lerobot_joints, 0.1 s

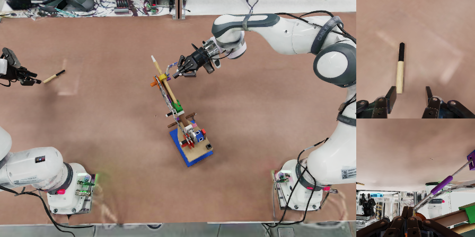R joints 2 47 38 -96 54 124 54, 449 28 171, -45 82 -35, -88 -48 0, 1. L joints 13 20 21 -124 -51 132 123, 493 753 88, 25 -40 -88, -78 -62 6, 46. Camera -85 18 1042, 34 0 -94, -1 -100 -1
{"right_j1.pos": 1.5, "right_j2.pos": 46.9, "right_j3.pos": 38.4, "right_j4.pos": -96.3, "right_j5.pos": 53.5, "right_j6.pos": 123.9, "right_j7.pos": 54.0, "right_grip.pos": 1, "left_j1.pos": 13.0, "left_j2.pos": 20.4, "left_j3.pos": 20.8, "left_j4.pos": -124.5, "left_j5.pos": -51.2, "left_j6.pos": 131.8, "left_j7.pos": 123.1, "left_grip.pos": 54}

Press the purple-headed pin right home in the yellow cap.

{"right_j1.pos": 1.5, "right_j2.pos": 47.1, "right_j3.pos": 38.5, "right_j4.pos": -96.3, "right_j5.pos": 53.4, "right_j6.pos": 123.9, "right_j7.pos": 53.7, "right_grip.pos": 0, "left_j1.pos": 14.7, "left_j2.pos": 21.9, "left_j3.pos": 20.9, "left_j4.pos": -122.8, "left_j5.pos": -52.5, "left_j6.pos": 131.8, "left_j7.pos": 126.7, "left_grip.pos": 54}
